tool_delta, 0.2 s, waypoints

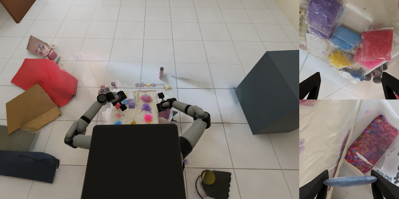R 110 1159 627, -17 92 35, 94 5 33, 51. L -221 1082 654, 6 93 36, -83 24 -49, 72. Camera 1420, 1 85 52, 100 -1 0

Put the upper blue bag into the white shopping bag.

R496555551475502528489 L488524515482490497501
